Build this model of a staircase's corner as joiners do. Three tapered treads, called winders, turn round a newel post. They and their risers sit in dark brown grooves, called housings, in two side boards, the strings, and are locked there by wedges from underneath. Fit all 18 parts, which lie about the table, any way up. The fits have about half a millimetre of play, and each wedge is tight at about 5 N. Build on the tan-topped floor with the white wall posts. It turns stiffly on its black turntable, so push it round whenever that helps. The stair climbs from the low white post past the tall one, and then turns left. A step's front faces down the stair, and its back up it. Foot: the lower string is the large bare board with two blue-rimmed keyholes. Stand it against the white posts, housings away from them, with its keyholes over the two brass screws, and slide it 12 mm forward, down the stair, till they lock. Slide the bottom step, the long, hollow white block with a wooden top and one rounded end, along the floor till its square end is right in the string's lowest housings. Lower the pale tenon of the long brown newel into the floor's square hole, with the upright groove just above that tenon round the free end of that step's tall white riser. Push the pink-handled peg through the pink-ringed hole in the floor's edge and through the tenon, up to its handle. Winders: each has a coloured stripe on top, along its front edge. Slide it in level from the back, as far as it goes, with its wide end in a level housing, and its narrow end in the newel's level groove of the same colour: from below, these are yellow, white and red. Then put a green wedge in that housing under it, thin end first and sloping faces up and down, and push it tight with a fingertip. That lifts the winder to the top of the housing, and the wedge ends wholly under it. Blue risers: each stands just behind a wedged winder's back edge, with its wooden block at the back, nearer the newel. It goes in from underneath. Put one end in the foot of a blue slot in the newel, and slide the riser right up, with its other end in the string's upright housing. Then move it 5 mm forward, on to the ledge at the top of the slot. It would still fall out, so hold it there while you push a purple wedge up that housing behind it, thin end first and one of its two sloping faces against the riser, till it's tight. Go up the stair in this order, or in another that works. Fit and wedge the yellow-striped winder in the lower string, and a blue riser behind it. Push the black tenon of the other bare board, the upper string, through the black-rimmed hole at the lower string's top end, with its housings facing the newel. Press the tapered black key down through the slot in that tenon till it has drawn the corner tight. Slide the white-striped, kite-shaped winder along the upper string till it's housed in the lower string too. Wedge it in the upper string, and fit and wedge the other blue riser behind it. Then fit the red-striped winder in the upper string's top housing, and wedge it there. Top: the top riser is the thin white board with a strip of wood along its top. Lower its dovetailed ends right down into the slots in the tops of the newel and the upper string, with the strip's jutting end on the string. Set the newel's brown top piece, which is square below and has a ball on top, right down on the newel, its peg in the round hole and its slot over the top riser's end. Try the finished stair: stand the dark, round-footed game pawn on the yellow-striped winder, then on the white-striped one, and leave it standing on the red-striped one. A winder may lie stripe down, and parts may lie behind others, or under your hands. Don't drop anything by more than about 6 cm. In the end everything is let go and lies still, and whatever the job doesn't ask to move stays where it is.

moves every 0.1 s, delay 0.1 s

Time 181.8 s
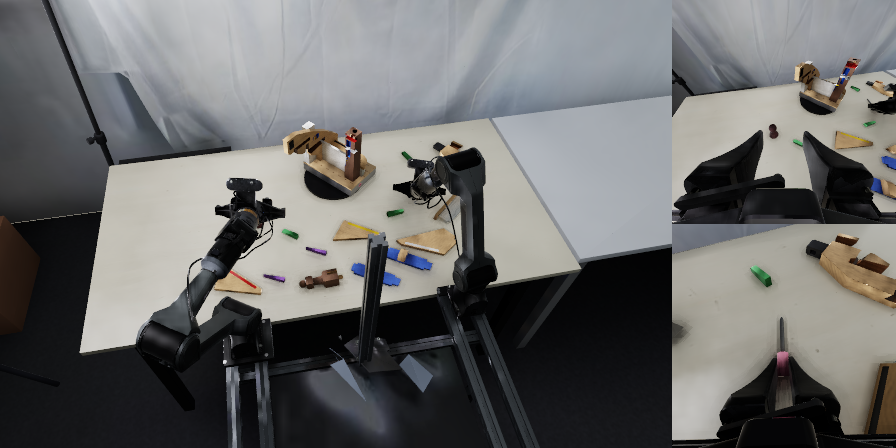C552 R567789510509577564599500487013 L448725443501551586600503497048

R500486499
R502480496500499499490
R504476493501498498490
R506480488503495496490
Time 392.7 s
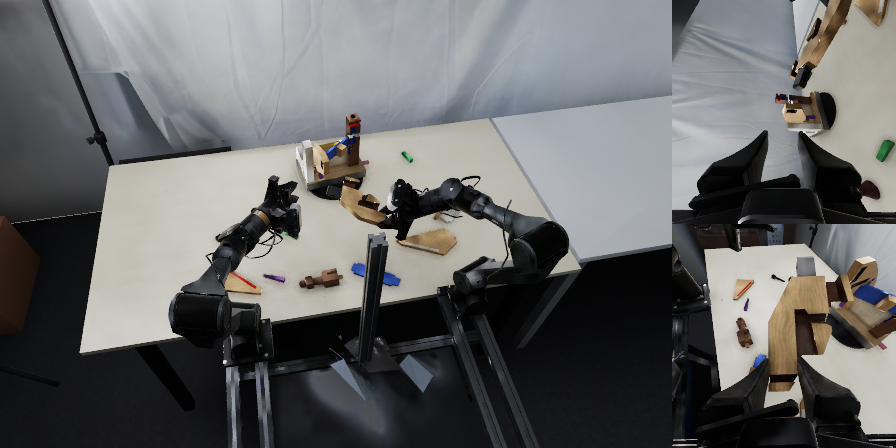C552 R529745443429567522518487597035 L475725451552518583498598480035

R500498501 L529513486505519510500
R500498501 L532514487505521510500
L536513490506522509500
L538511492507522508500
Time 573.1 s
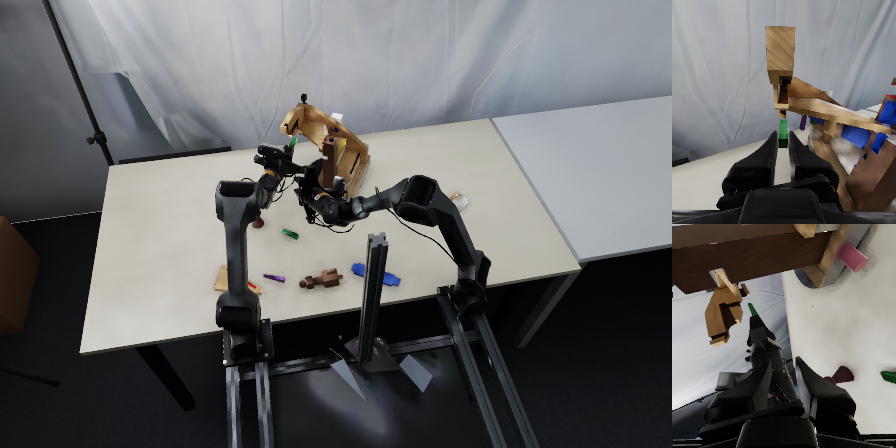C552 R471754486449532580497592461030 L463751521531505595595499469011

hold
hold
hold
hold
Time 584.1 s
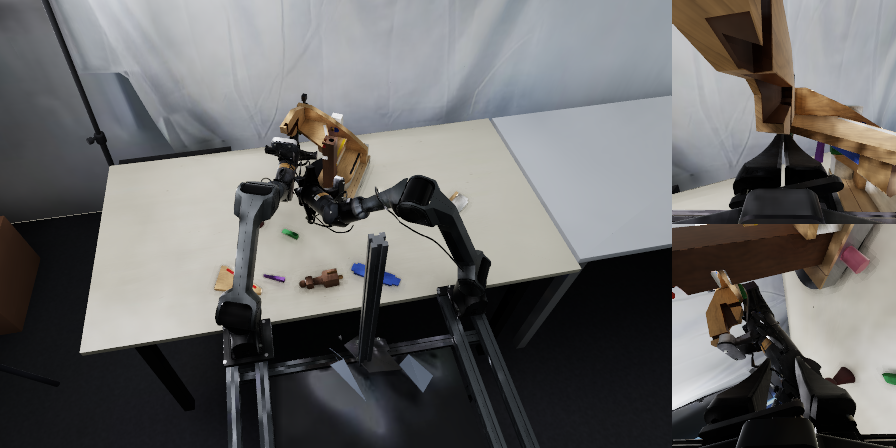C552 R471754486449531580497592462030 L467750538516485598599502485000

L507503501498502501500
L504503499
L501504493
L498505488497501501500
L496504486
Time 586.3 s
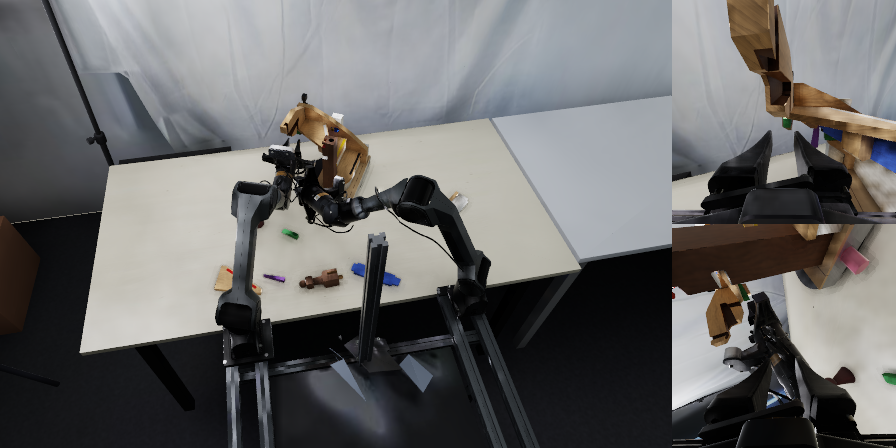C552 R471754486449531580497592462030 L466752530517488598599503484025

L499499499
hold
hold
hold
L501499504500500500475
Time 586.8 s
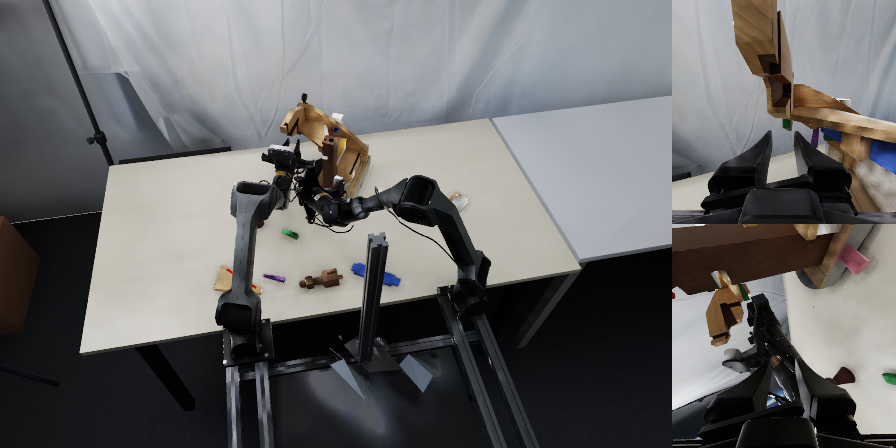C552 R471754486449531580497592462030 L466751530517488598599503483025

L503499508500501500475
L504499511500501500490
L504501513
L503506512
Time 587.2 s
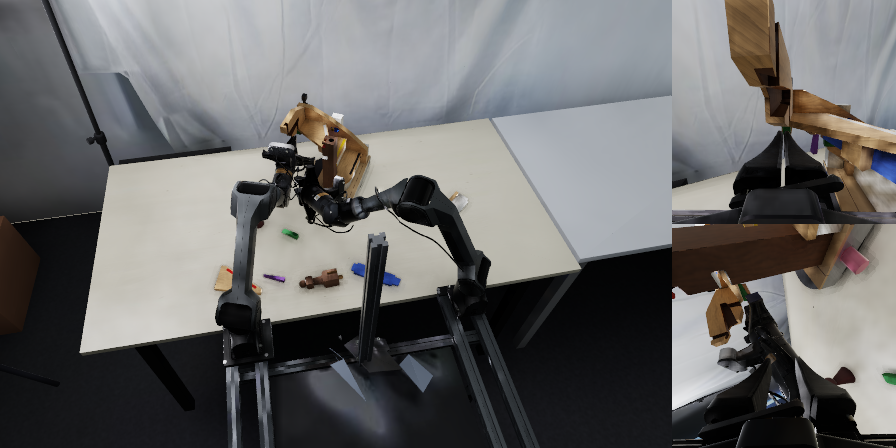C552 R471754486449531580497592462030 L466749531518486597598503483000

L503508511
L503508511
L504507511
L504506510
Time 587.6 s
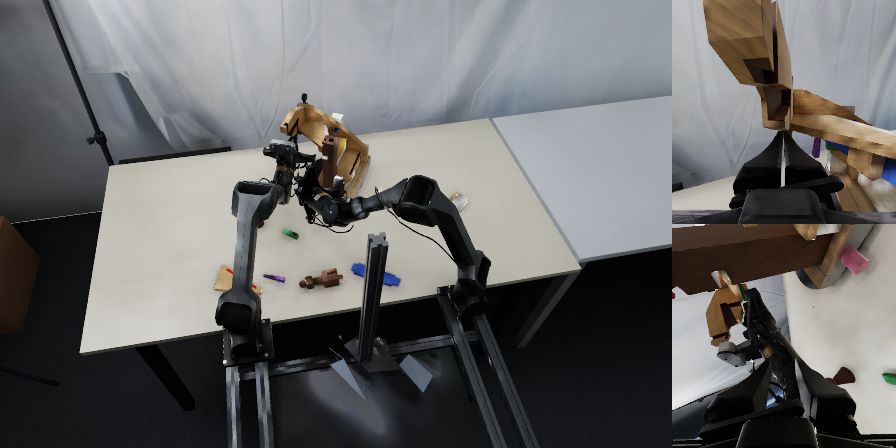C552 R471754486449531580497592462030 L467749535518486597598503483000

L503506507
L502507505
L502507504
L502507503
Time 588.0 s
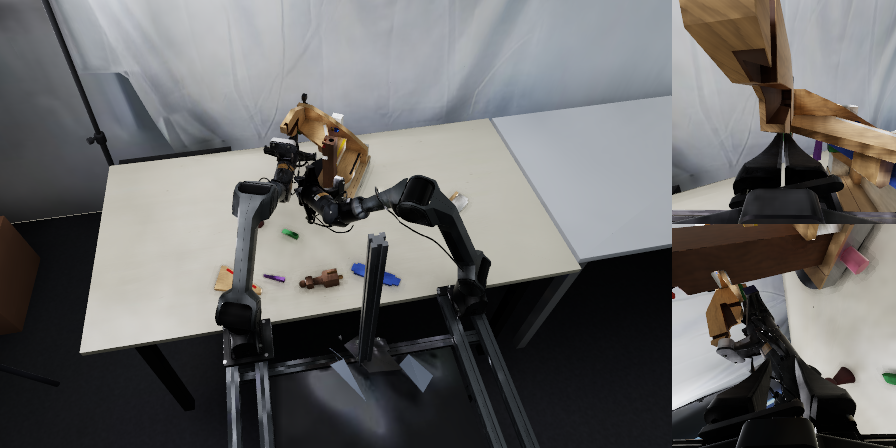C552 R471754486449531580497592462030 L467749536518486597598503483000

L501506503
L501506503
L501506503
L502506503
L502506503
L501505502
L501504502
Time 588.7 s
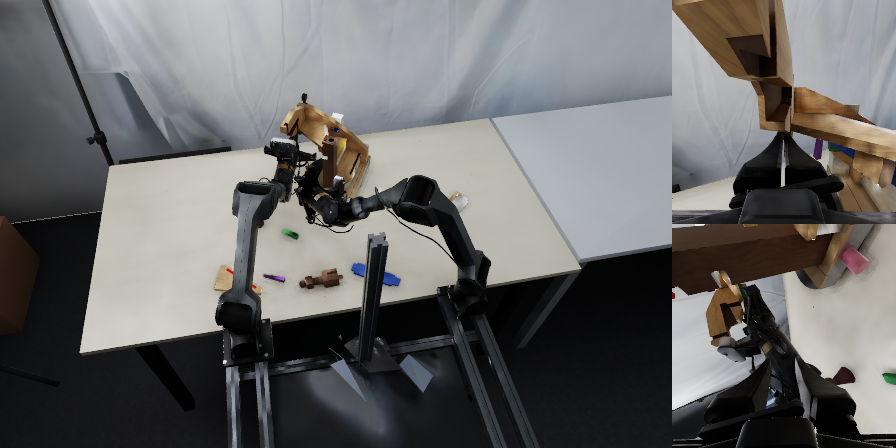C552 R471754486449531580497592462030 L467750536518487598598503483000

L501504502
L501504502
L501504501
L501504501
L501503501
L501503501
L501503501
L501503501
L501503501
L501502501
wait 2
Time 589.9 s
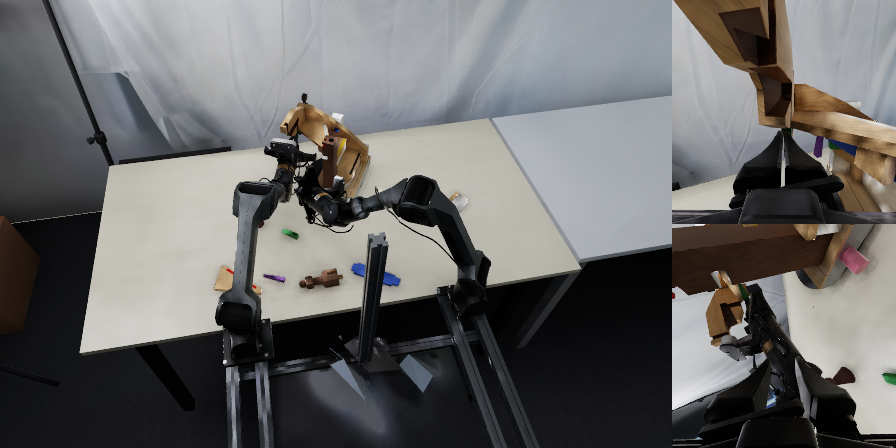C552 R471754486449531580497592462030 L467751537518488598598503483000

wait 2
L501499501
L502500502
L503500502
L504500502
L504500503
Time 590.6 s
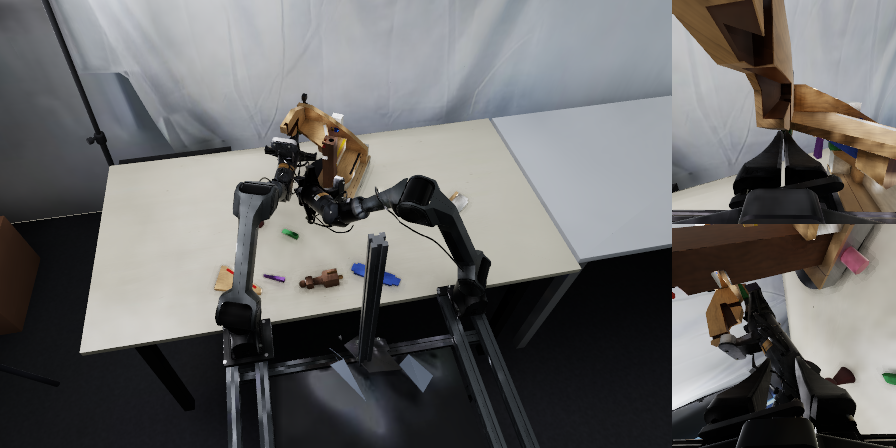C552 R471754486449531580497592462030 L468751537518488598598503482000

L504500503
L503499502500501500500
L504499502
L505499502
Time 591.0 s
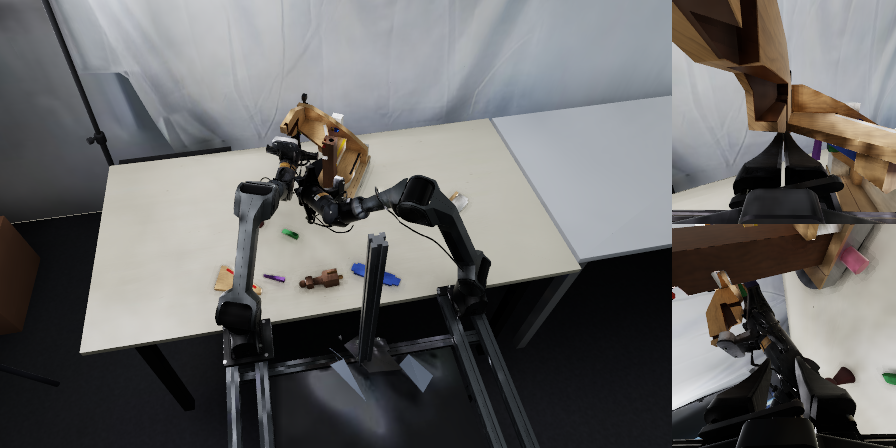C552 R471754486449531580497592462030 L469751538518488598598503482000

L505498502
L500500500
hold
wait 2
R505496490500496496529 L497500492501500500500
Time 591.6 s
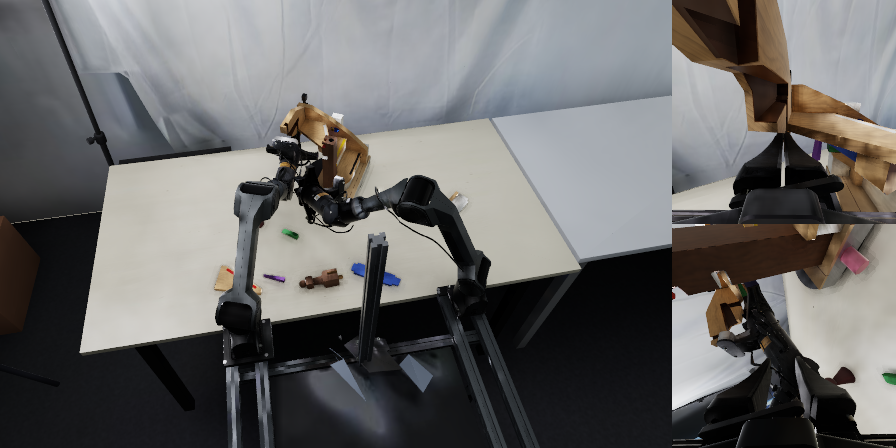C552 R471754486449531580497592462030 L469751538518488598598503482000

R509492481500492493529 L493500483
R515490469500487488515 L492500479
R517490462501483486500 L493496479
R513493468501486489500 L494492485
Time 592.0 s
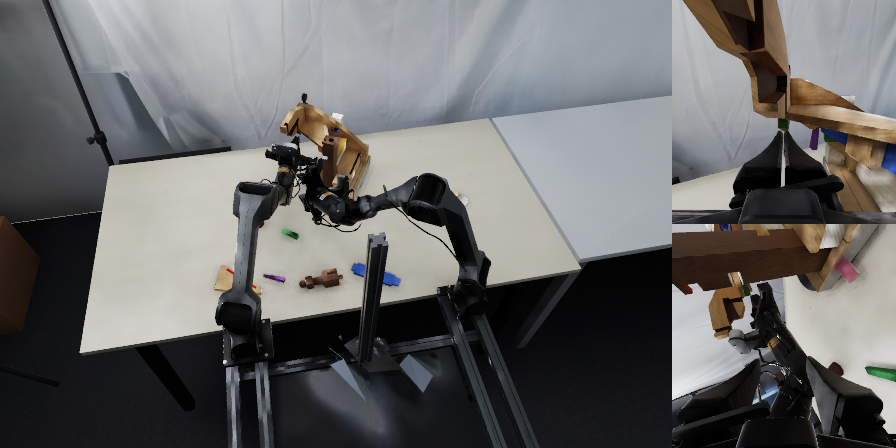C552 R474751481445535576507592462058 L468753534519490598598503482000

R515496468501486489500 L495491491503499499500
R519498465501485488500 L496492495
R517499468501486489500 L497493496
R519501467501486489500 L496498490500500499530
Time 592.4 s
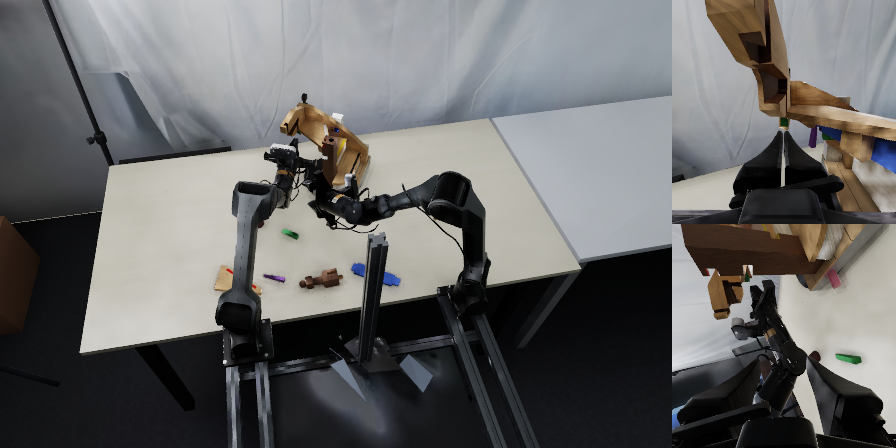C552 R481748469438542567525591466058 L467753532519489598598503482000

R522502465502485488500 L494503483499500500530
R521503467502486489500 L494503482499500500519
R522506466502485488500 L493507475496499502500
R523508464502483487500 L492510469494499504500
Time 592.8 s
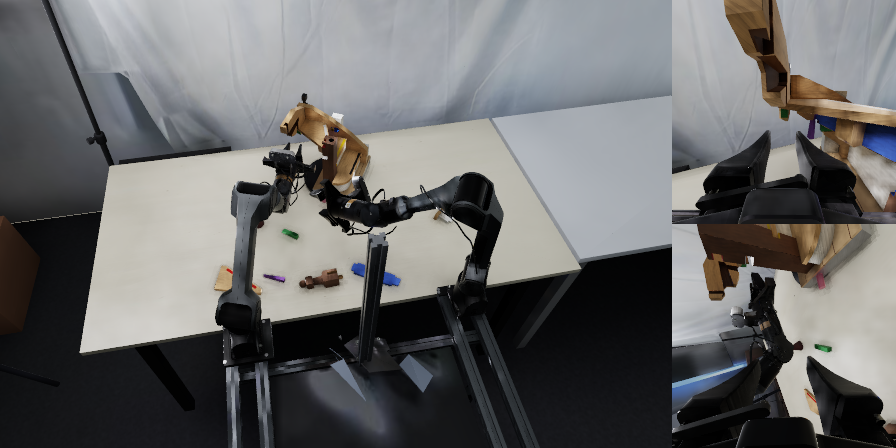C552 R488748460434548558539588472058 L466756526519493598598503482029

R519508470502486489500 L494506474495499504500
R509510473502484489500 L498503481494500509500
R502512474503482488500 L500501487492500514500
R498514474503480486500 L501503488488501518500
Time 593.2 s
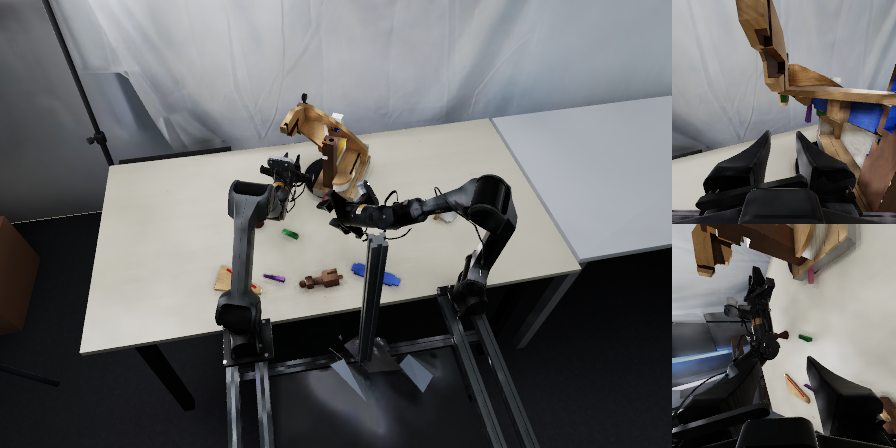C552 R492750452432554550551583480058 L465758520518501598598508481029

R497515474503479485500 L503506487486502520500
R498515475504479485500 L504508484485503520500
R497514477504479486500 L505509482485504520500
R499514479504479485500 L504510479485505520500
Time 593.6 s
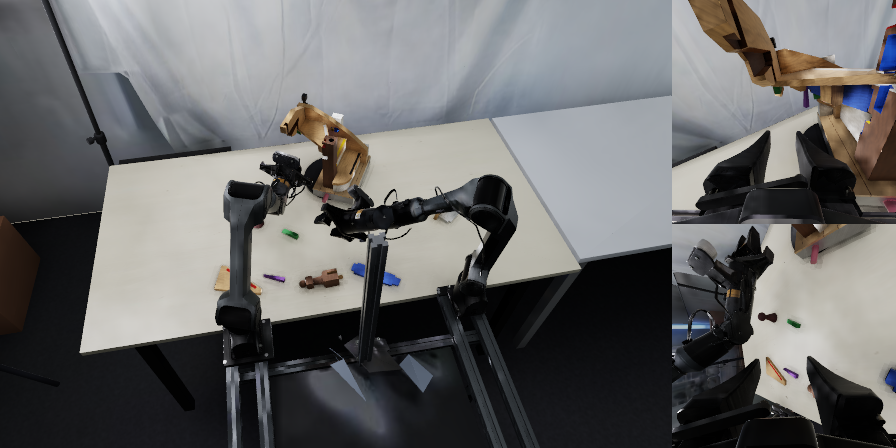C552 R491755445431563536566575497058 L466759516518520596594525477029

R501516480504479485500 L504510477485506520500
R505517482504480484500 L503510474485507520500
R507517483504480484500 L502509472485507520500
R509517485504481484500 L502509469485508520500
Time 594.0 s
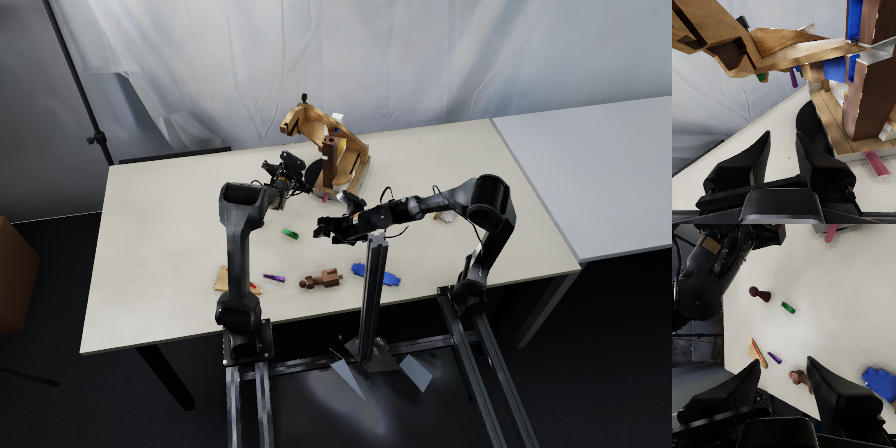C552 R491759438435572524576563517058 L467762510518539590585540466029

R511517486504481484500 L501509467485509519500
R513517486504480484500 L499509465485509518500
R514516487504480484500 L497509463485509517500
R516515488504480484500 L497508461485510517500
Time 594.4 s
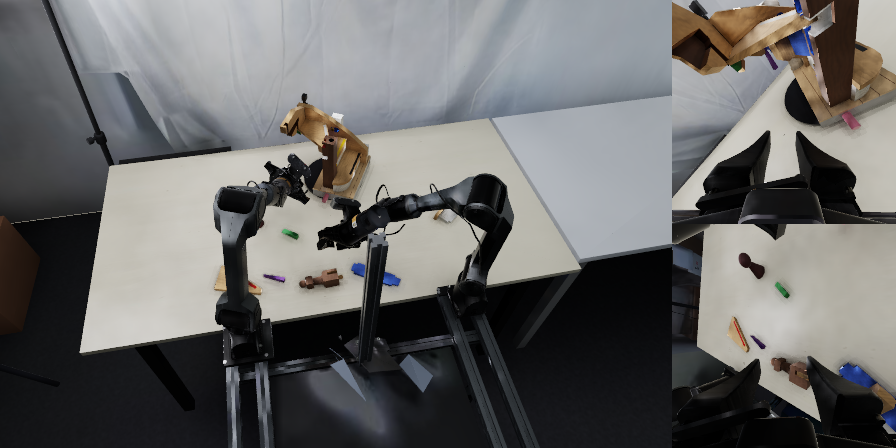C552 R494764434443581514579549536058 L467763500517557581570550450029

R518514489504480484500 L497507459484511517500
R520513490504480483500 L497507456484512516500
R521512491503480483500 L497507454484512515500
R522512493503480483500 L497506452484514515500
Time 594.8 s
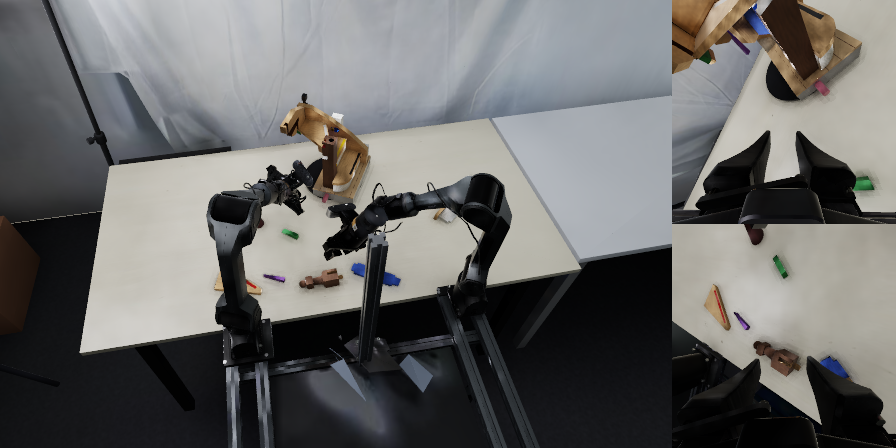C552 R499767430456589507576534556058 L466764488514572568554552434029

R524511494502480483500 L497505451484515514500
R525510496502481483500 L495504450484516514500
R526508497502481483500 L495504449483515512500
R520506497501487488500 L497504462488510508500
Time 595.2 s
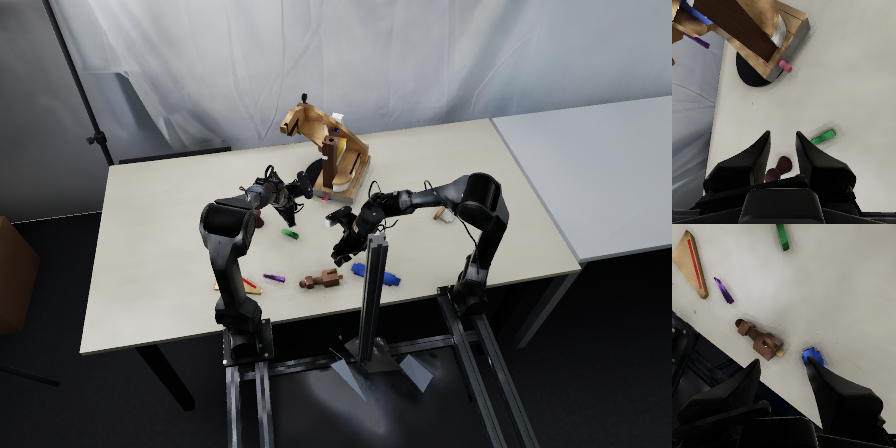C552 R507770429473596501565517574058 L465764472511586550530545416029

R520505498501488488500 L496503462488510507500
R522505499501487487500 L495502458487511508500
R519504500500489489500 L496502464489510506500
R522503500500488488500 L496502461488511506500
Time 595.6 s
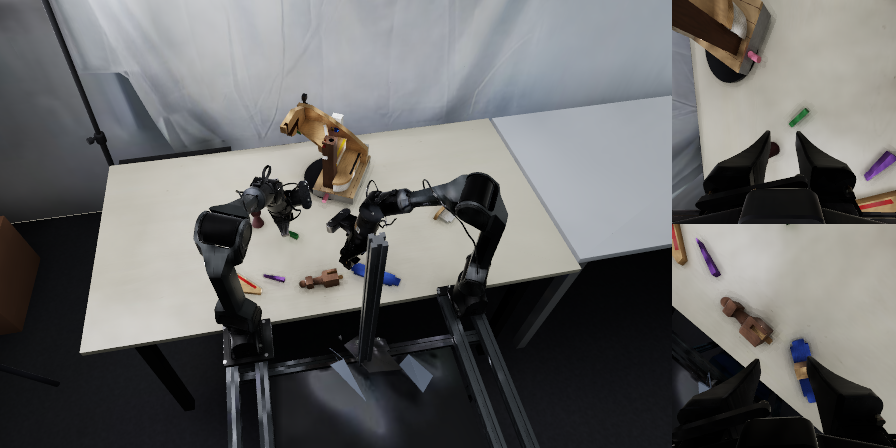C552 R513771429484599500555509583058 L463764461509592539516537409029

R524502501500487486500 L494501457487512507500
R521501501500488488500 L495501462488510506500
R520504501499490488500 L495501459488511506500
R520507501499490488500 L494500456487513506500
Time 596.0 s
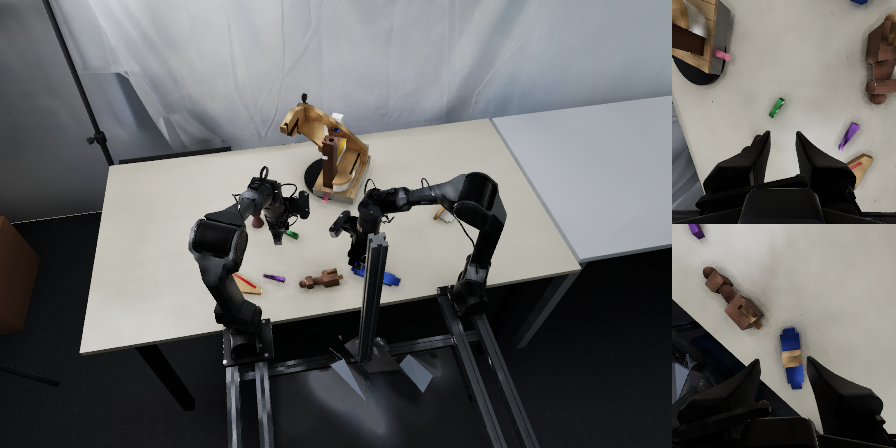C552 R518771429494600499546503589058 L462763452507596529505528404029

R517507501499492490500 L494500460488511505500
R513511500499495493500 L493499458487512505500
R509515499499498496500 L492498455486513505500
R507516499499499497500 L493498459487512504500
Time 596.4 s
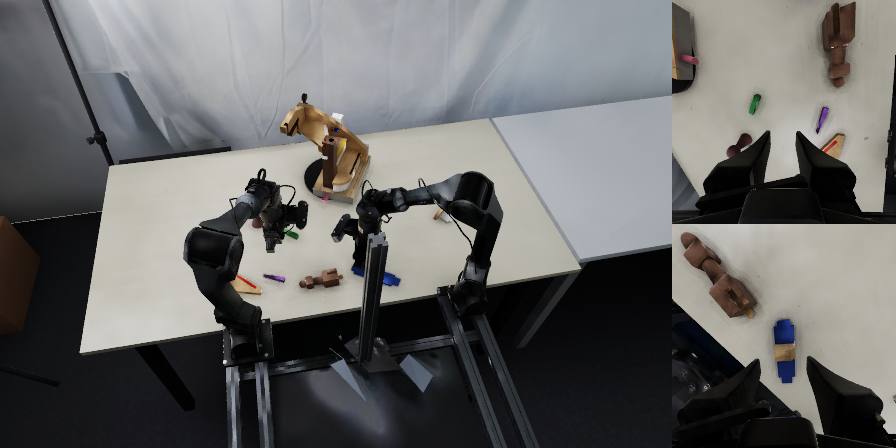C552 R522774430503600499539500592058 L460761439504599516490516402029

R506512499 L494507460487511504500
R505507499 L494516461487511503500
R505504498 L496526469490508502500
R505504498 L497529479493505501500
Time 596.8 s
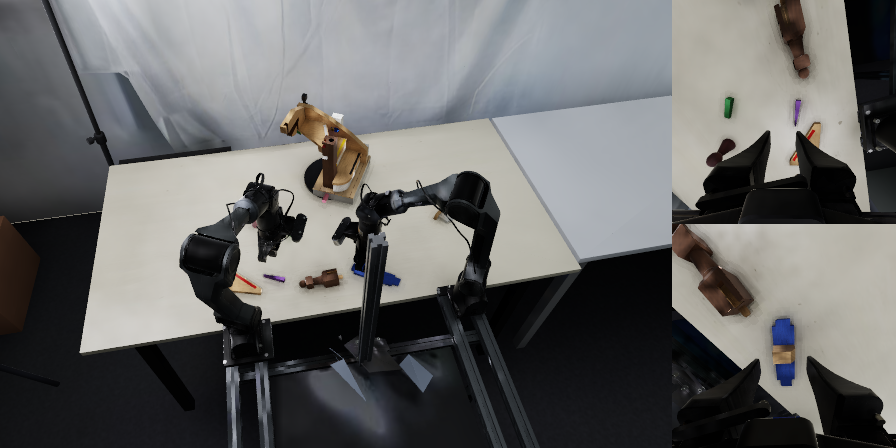C552 R522776430503600499538500592058 L458763430501600505479505402029

R504503499 L500528488496502500500
R503502499 L501526494
R503502499 L502522495
R503502499 L502519495
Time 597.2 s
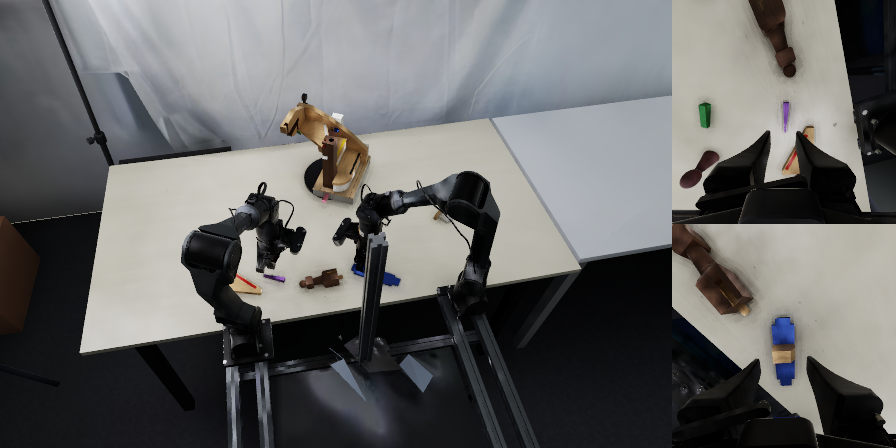C552 R523777430504600499538500592058 L457771426500600501476501403029

R503502499 L501516495
R503502499 L501514495
R502502499 L501514495
L501514494
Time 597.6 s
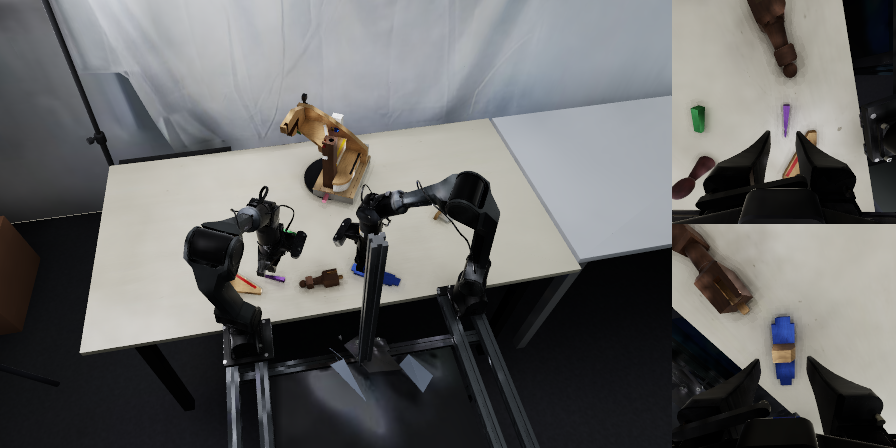C552 R523777430505600498538500592058 L457775426500600501476501403029

L501514494
L501511494
L501508495
L501506495
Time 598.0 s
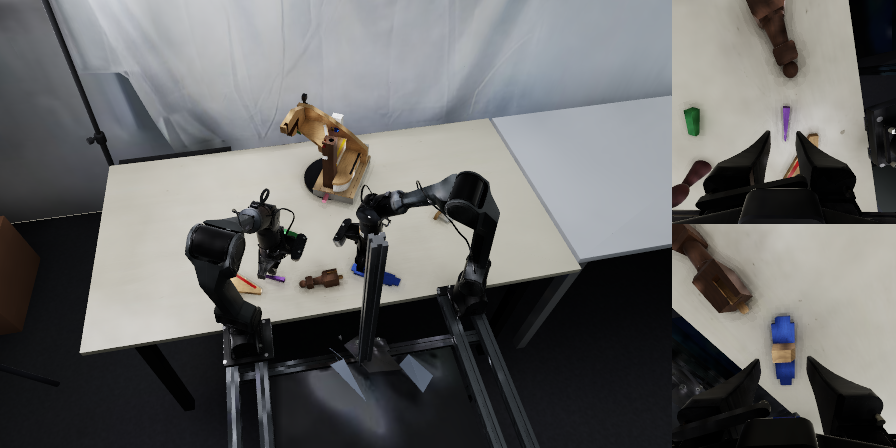C552 R523777430505600498538500592058 L457777426500600501476501403029

L501505494
L501505494
L500505494
L500505494
L501505494
L501505494
L500505494
L500505494
L500505494
L501505494
L501505494
L500504495
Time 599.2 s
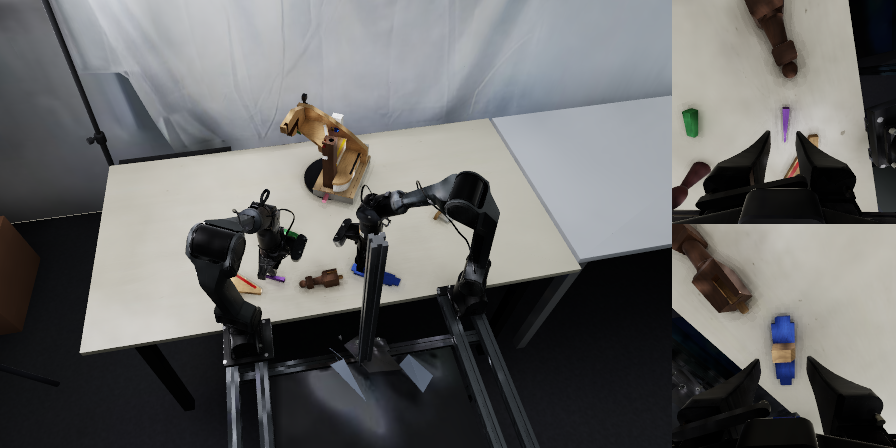C552 R523777430505600498538500592059 L457777426500600501476501403029

L500503496
L500503496
L500503496
L500503496
L500503497
L500502498
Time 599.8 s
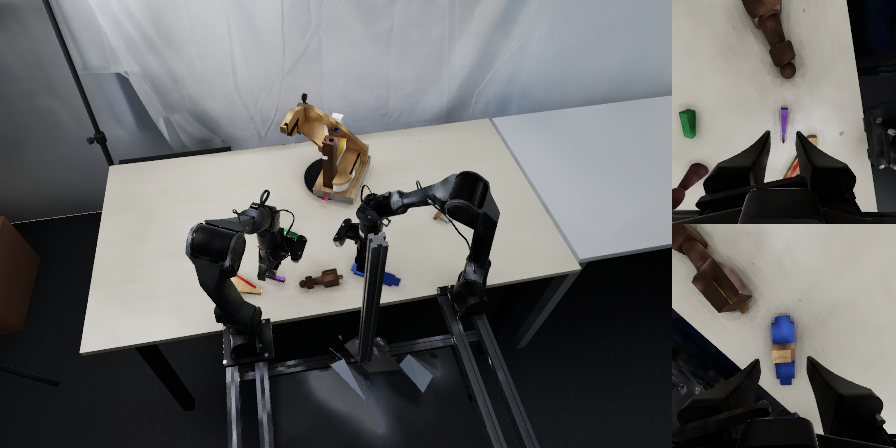C552 R523777430505600498538500592059 L457778425500600500476500403029

hold
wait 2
R500506500 L501508499
R501513500 L501515500
R500512500 L501512500
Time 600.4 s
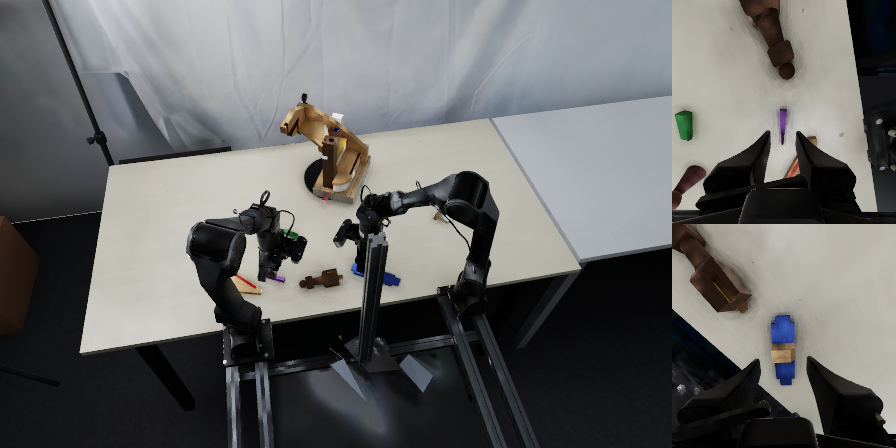C552 R524778430505600498538500592059 L457779425500600499476499403029

R499511501 L501512500
R498510501 L501511500
R498511500 L501512500
R498510500 L501511500
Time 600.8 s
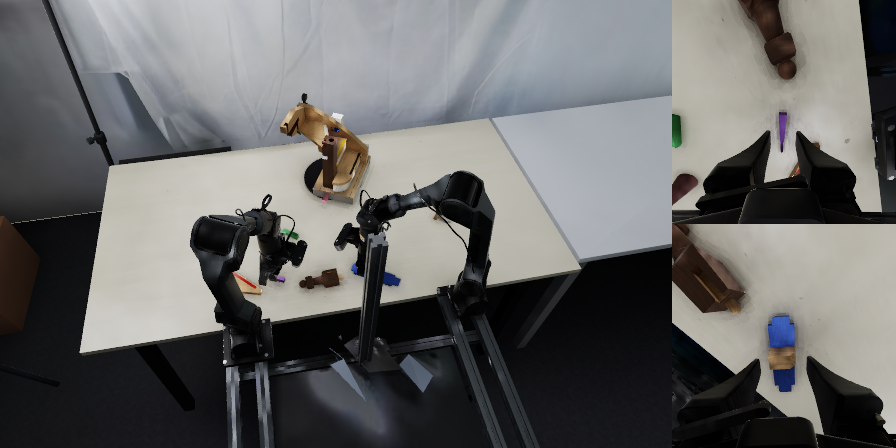C552 R524783430506600498538499592059 L457784425500600499476499403029

R498508500 L501509500
R498507499 L501508500
R498508499 L501508500
R498508499 L501509500
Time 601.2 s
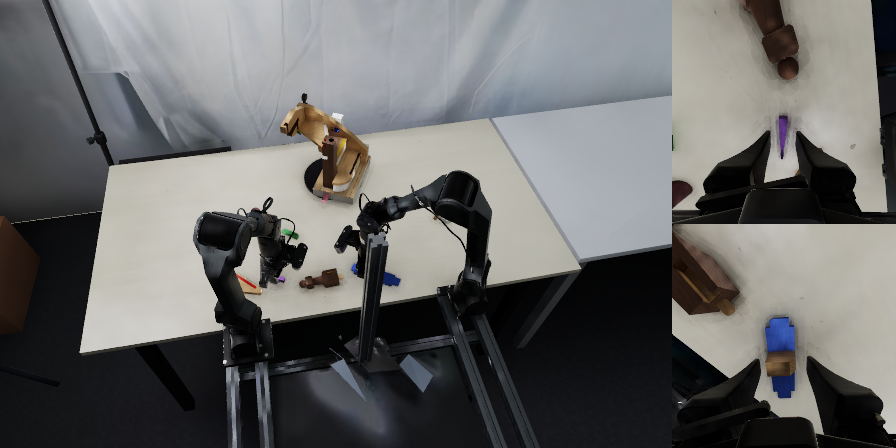C552 R525785430506600499538499592059 L457787425500600499476499403029

R497506499 L501506500
R497502499 L501503499
R497500499
R497500498
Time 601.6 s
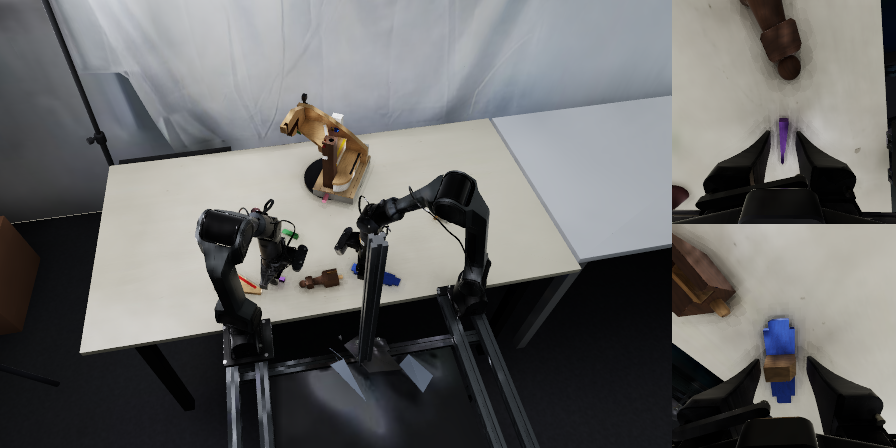C552 R525787430506600499538499592059 L457788425500600499476499403029

R498500498
R498500499
R498500499
R497500499
R498500499
R498500499
R497500499
R497499499
R498499499
R498500499
R497499499
R497499499
R498500499
R498499499
R497499499
R497499499
R498499499
R498500499
R497499499
R498499499
R498500499
R497499499
R498499499
R498500499
R497499499
R497499499
R498500499
R498499499
R497499499
R498500499
R498499499
R497499499500500501466 L500500500499500500471
R498500499500500501466 L500500500499500500471
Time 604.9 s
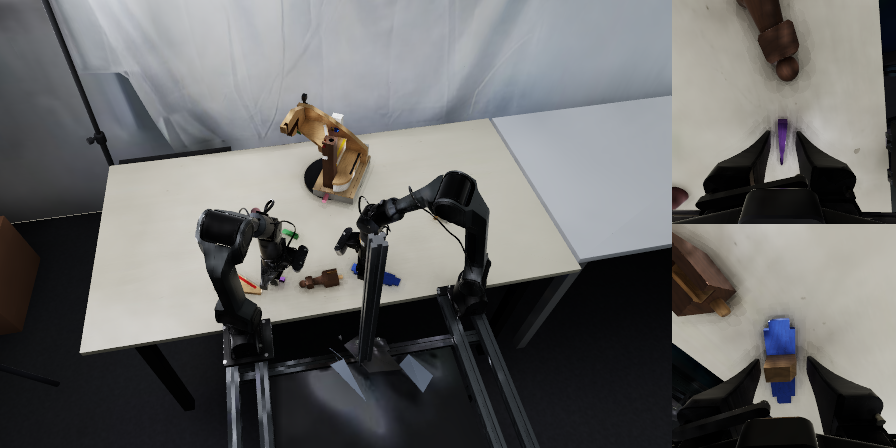C552 R525787430506600499538499593045 L457789425500600499476499403014

R498500499500500501480 L500500500499500500486
R498500499500500501489 L500500501500500500492
R497499499500500501489 L500500501500500500492
R497499499500500501489 L500500501500500500492
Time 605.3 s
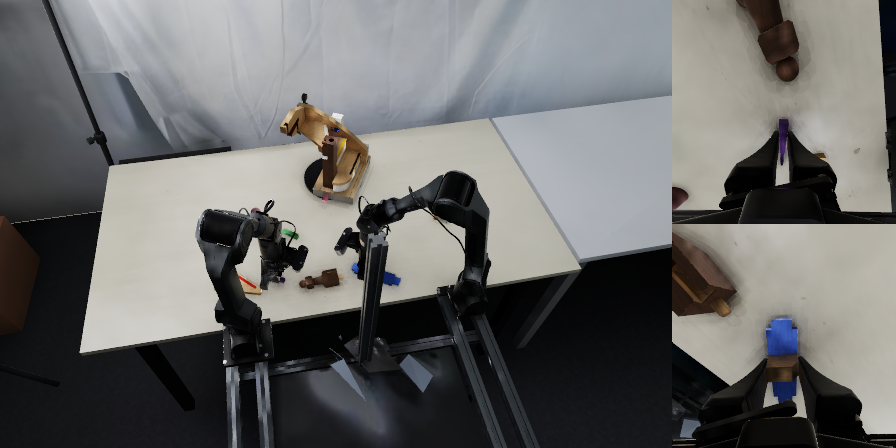C552 R525787430506600499538499593036 L457789425500600499476499403009

R498489499500501501490 L499490502
R498479499500502501490 L499480503500498501492
R496474501500508501490 L493477511501493503492
R495472503501514502490 L486477518502488505492
R494477505501520502490 L478484525504483508492
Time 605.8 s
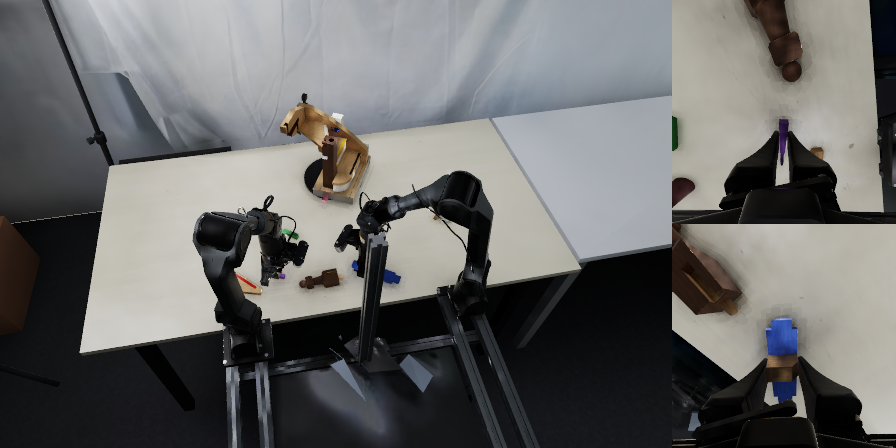C552 R524782430505600498543499590036 L457784427499600499481499402009

R494481506501523502490 L473488529505480509492
R493484507501525502490 L470491530506478510492
R493484507501526502490 L469493530506478510492
R493484507501526502490 L468493530506478510492
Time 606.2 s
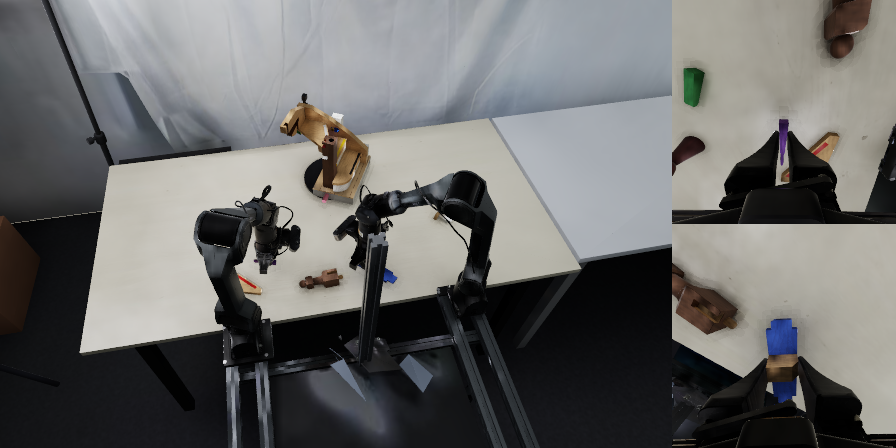C552 R523778431505600498562498578036 L450781435491600504501504400009

R493483507500526502490 L467492530507478510492
R494483507500525502490 L466491530507478510492
R494483507500526503490 L465491529508478510492
R494483506500526503490 L464490529509478510492
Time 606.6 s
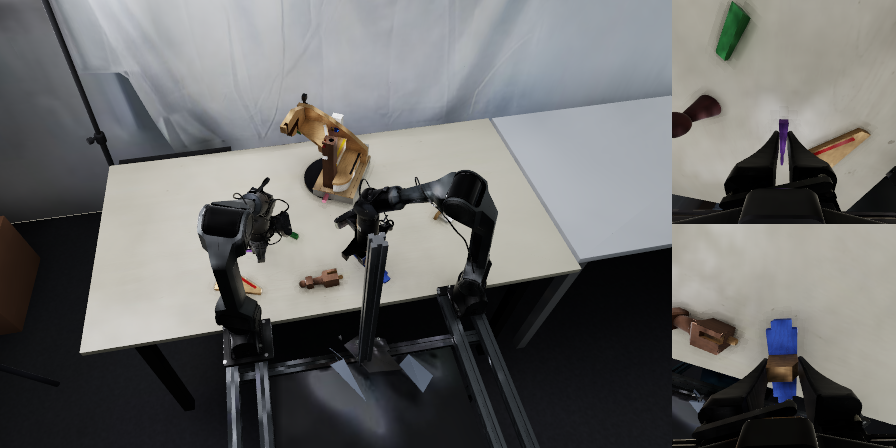C552 R521775433504600498581498558036 L441780445480598508524513404009

R494483506500526503490 L464490528509478510492
R493482505500526503490 L463489528510478510492
R493482505500526503490 L462489527510478510492
R494482505500526502490 L462488526511479509492
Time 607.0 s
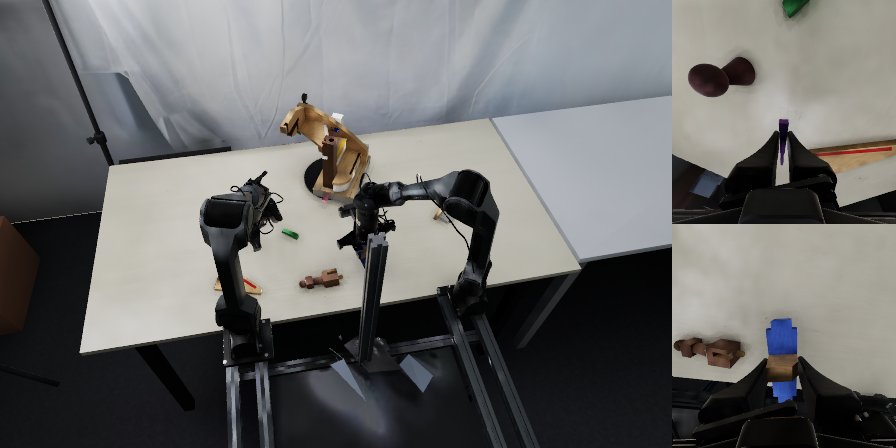C552 R519771435502600499595499531036 L429778455467594511547527416009

R495482505499526502490 L461487526512479509492
R496482505499526503490 L460486525513479510492
R496482505499526503490 L460486525513479510492
R496482505499526503490 L459488524513480510492
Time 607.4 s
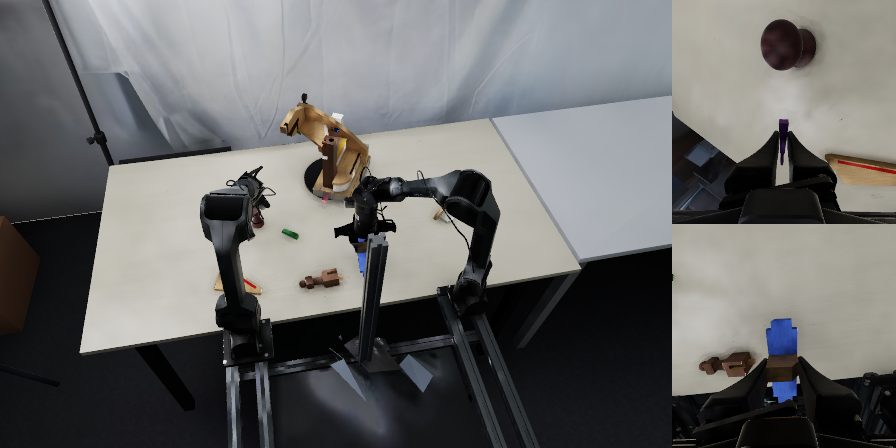C552 R518768437500600499600500503036 L418775463456589514561541433009

R496482505499526503490 L459490523514480510492
R496482505499526503490 L458497523515480509492
R496482504499526502490 L458503524516480509492
R494485505499526502490 L459508525517482509492
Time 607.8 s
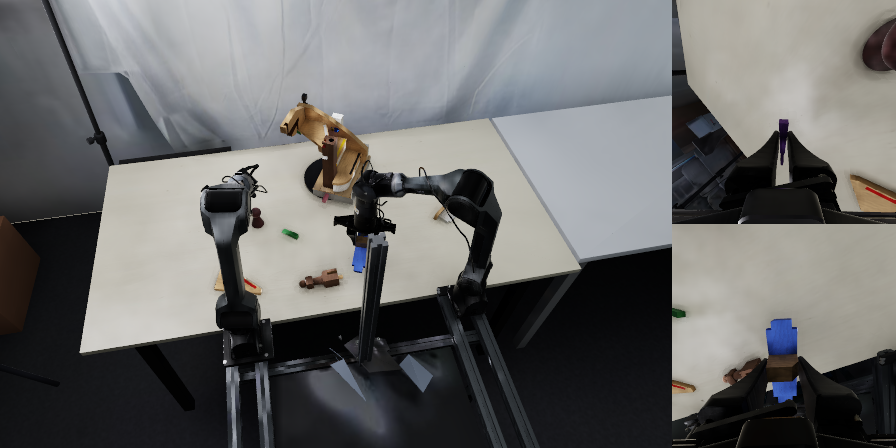C552 R517764439499600499597501476036 L405776469445582515570555454009

R492487507499526502490 L460510526519483508492
R494491506499518502490 L472505521515489505492
R487502509498518502490 L477507519514491504492
R480511513497520501490 L478510518513492504492
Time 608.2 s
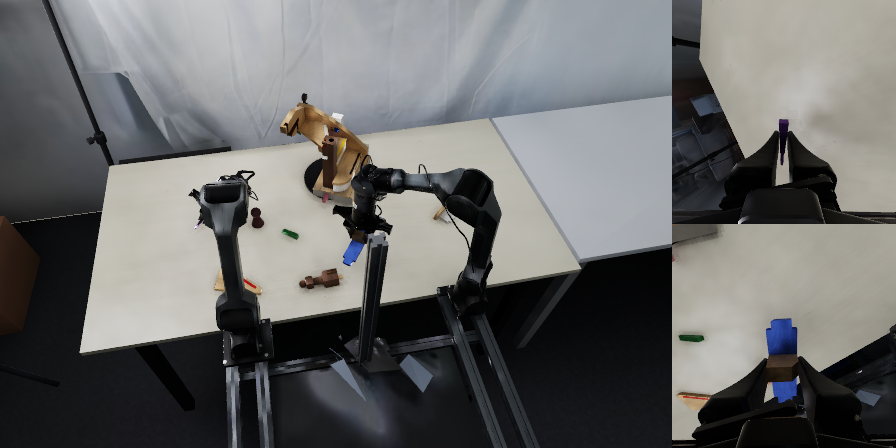C552 R515763441497600499589502455036 L396782474438577517572564473009

R473519518497524501490 L483512516511494503492
R470522520498526502490 L488512512507497502492
R478514515499519503490 L493504509505499502492
R479515514500518503490 L495498508504500502492
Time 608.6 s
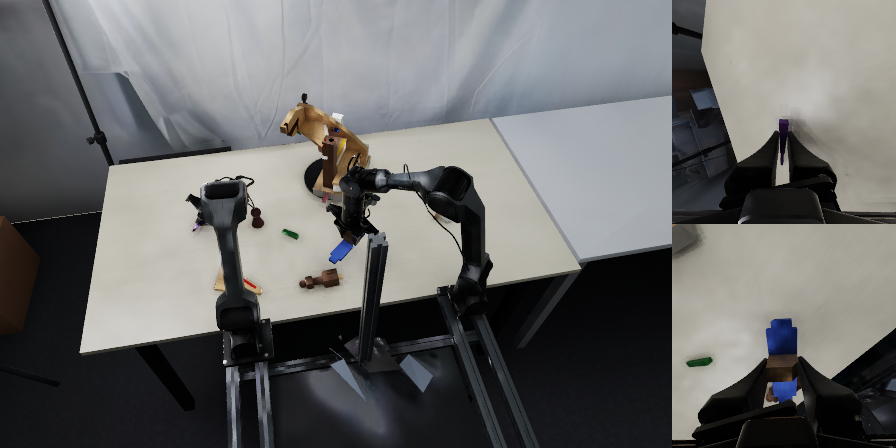C552 R508771446498600497575500434036 L393788476436574518572567481009

R479516514500517502490 L496494507504500501492
R480515514499516502490 L496493506503500501492
R483514512499514502490 L496494506
R486512510500512503490 L496494505
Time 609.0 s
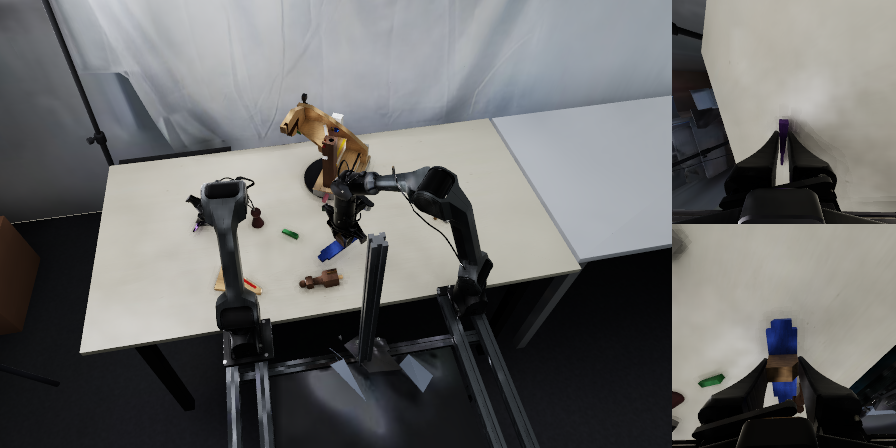C552 R503777450498600497564499423036 L393788477436574519572567482009

R488510508500510503490 L496493505
R489508507500509502490 L496493505
R490505507500507502490 L496494505
R492504505500505502490 L496494505
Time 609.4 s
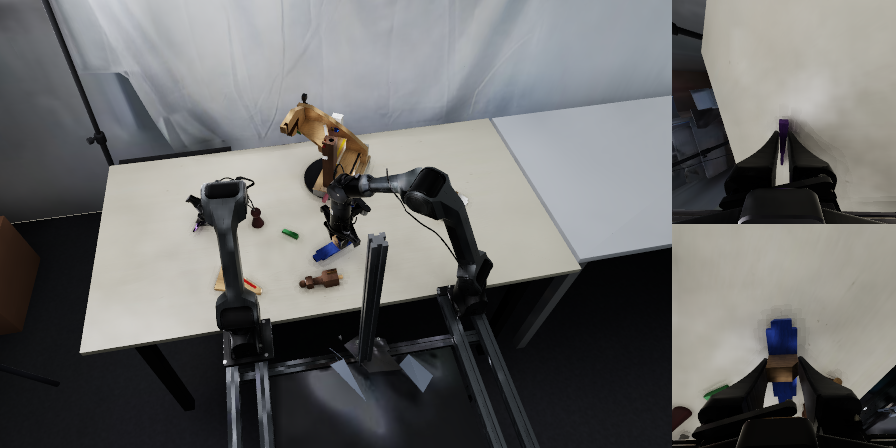C552 R501782451497600497558499419036 L393788477436574519572567482009

R494504504500504502490 L496493505
R495504504500503502490 L496494505
R495505503500503502490 L496493505
R496503503500502502490 L496493505
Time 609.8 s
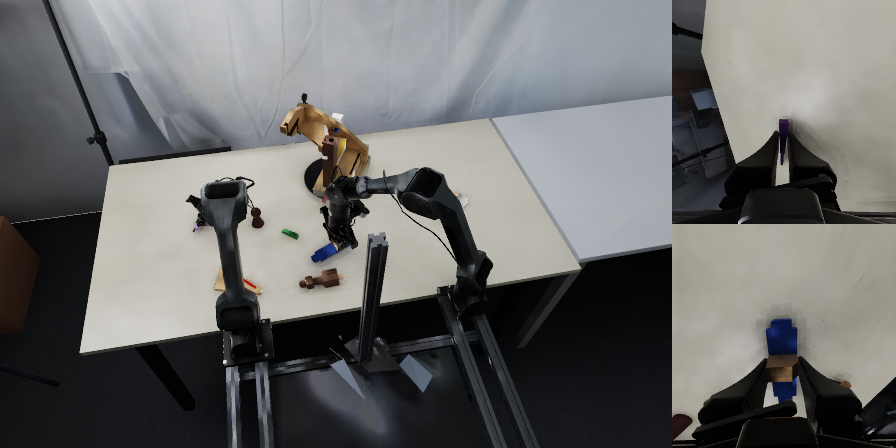C552 R500784452497600497556499417036 L393788477436574519572567482009

R497501502 L496493505
R498499501 L496494505
R498498501 L496494505
R499498501 L496494505
